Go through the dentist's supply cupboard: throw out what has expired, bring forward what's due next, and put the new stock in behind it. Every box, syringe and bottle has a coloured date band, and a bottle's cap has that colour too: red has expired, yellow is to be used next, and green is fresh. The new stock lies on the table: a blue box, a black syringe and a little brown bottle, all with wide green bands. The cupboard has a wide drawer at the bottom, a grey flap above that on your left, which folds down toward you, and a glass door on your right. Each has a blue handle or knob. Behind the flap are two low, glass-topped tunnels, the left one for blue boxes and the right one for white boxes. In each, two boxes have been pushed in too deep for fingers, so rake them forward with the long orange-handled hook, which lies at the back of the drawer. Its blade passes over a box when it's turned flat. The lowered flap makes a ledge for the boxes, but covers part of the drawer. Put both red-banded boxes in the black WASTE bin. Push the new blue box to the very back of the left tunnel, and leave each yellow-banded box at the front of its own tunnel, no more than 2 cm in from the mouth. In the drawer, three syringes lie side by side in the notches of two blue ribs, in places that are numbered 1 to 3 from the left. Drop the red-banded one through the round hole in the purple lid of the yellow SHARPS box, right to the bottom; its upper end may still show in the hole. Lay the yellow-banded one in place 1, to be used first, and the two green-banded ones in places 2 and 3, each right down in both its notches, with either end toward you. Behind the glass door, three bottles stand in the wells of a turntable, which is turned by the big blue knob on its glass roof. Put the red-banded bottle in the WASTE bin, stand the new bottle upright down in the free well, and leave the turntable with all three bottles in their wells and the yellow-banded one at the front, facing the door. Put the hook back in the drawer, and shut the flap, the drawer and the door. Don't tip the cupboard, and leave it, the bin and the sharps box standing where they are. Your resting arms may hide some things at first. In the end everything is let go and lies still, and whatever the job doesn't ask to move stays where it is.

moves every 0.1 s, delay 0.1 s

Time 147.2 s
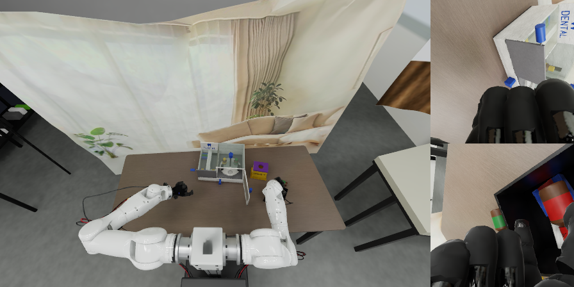C551 R599799386525591468452483414044e572759289 L434785385486591540594500533079e360714299

R524486552507504496500
R525499556508505495500
R520522547506504496500
R515539537505503497500
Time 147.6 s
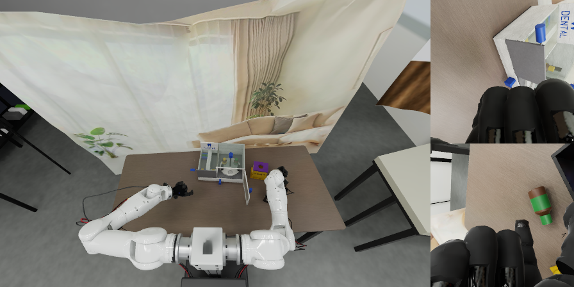C551 R608796406529593476446495416044e572756304 L434785385486591540594500533079e360714299

R509539523503502498500
R506529514
R503513507
R501504502
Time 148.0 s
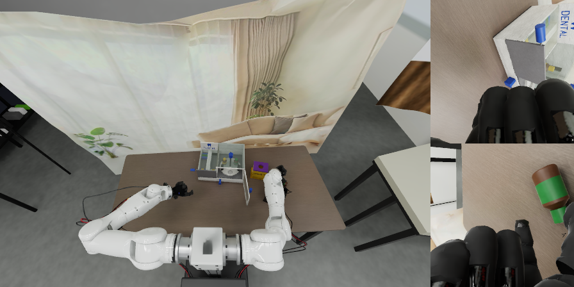C551 R612809414531593479445500417044e570754313 L434785385486591540594500533079e360714299

hold
hold
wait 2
R502503499501501499500
R503506498
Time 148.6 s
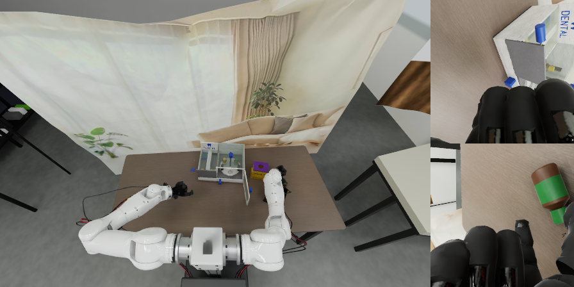C551 R612809415531593479444500417044e569754313 L434785385486591540594500533079e360714299

R505514496
R507520494499501500500
R509523492
R508522493500502500500
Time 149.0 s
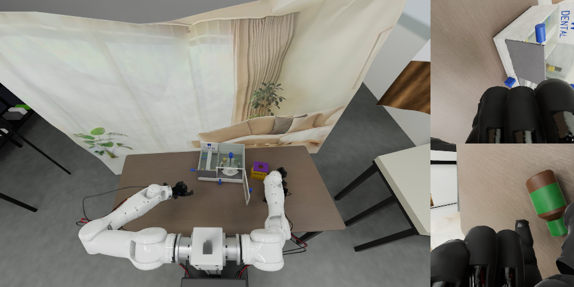C551 R614815413531593479443501418044e569754313 L434785385486591540594500533079e360714299

R507516495
R504511497
R502504499500500500460
R500502499500500500460
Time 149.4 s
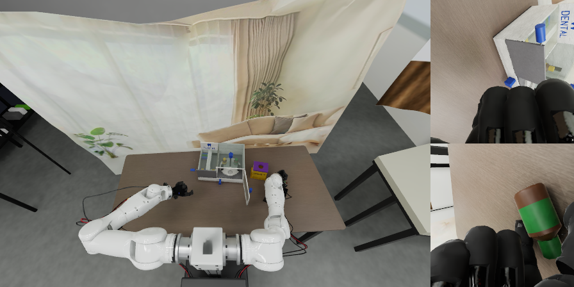C551 R616821412531593479442501419037e568754314 L434785385486591540594500533079e360714299

R500500500500500500473
R500500500500500500473
R500500500500500500473
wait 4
R500493500
R500486500
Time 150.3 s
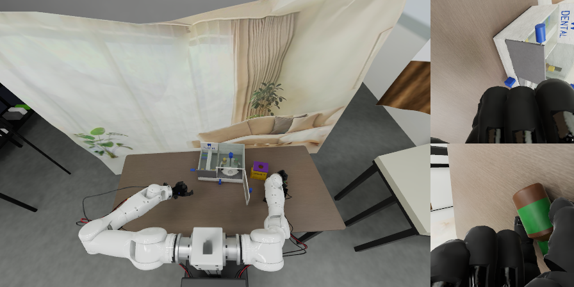C551 R616821412531593479442501419029e569754314 L434785385486591540594500533079e360714299

R498470499501501501490
R497459497502501502490
R483452494508503504490
R472451488511505507490
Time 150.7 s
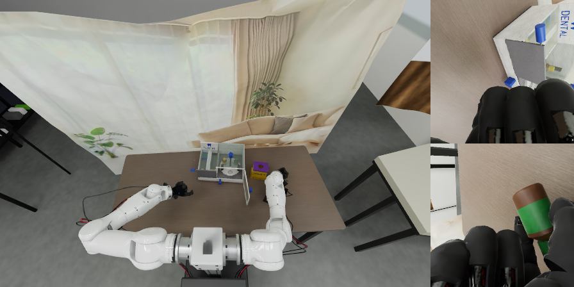C551 R614809411528594480441501420029e570755309 L434785385486591540594500533079e360714299

R461454485513505510490
R459454484514505510490
R456455483516506511490e489512472
R454456483516506512490e486511475
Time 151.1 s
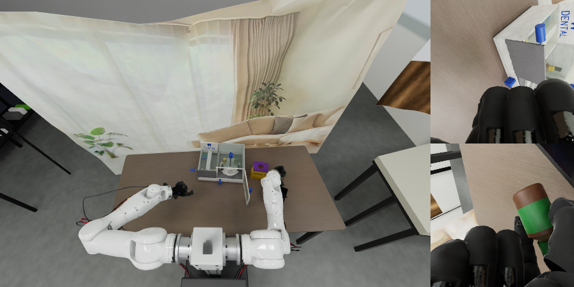C551 R598790405515599496434507426029e566761299 L434785385486591540594500533079e360714299

R451457485517506513490
R448458487519507515490
R448461487519508515490
R449462487519508515490
